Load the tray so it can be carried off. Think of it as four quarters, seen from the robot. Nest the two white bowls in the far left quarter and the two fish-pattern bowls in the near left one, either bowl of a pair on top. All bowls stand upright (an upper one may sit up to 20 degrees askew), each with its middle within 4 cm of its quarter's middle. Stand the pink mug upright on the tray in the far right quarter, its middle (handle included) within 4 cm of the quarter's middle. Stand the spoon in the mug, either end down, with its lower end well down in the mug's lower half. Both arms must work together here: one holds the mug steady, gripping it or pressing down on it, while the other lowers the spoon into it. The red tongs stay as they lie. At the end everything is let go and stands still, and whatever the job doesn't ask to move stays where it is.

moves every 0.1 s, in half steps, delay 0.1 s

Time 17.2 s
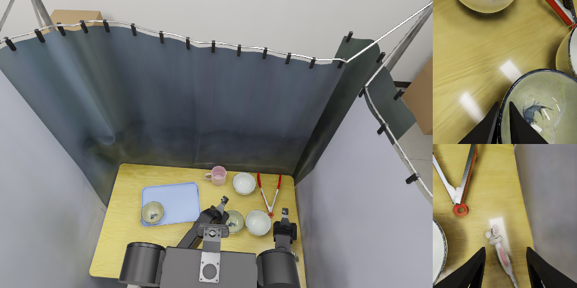C555 R592816351534576556594473480045e579798248 L521826367550577539577481439012e443808295

L502482502
L502486500
L502492500
L502496500
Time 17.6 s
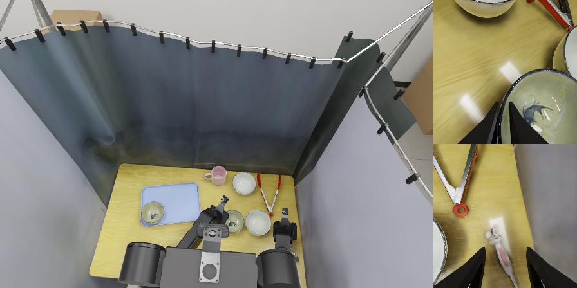C555 R592816351534576556594473480045e579798248 L521824367551576540576481438012e442808295

hold
hold
L486496499500496500490
L472494496500492500490
L435490488498482500490
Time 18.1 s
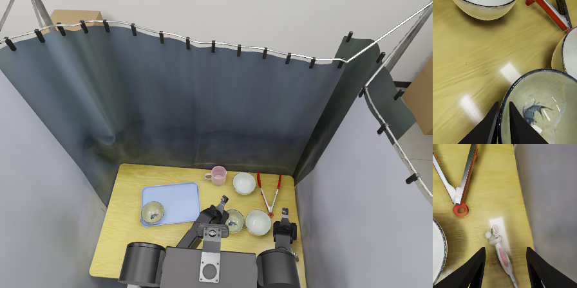C555 R592816351534576556594473480045e579798248 L520822368551575542577481439012e440807292

L405490482498472500490
L372486481498464502490
L362480479500462502490
L360474480502462500490
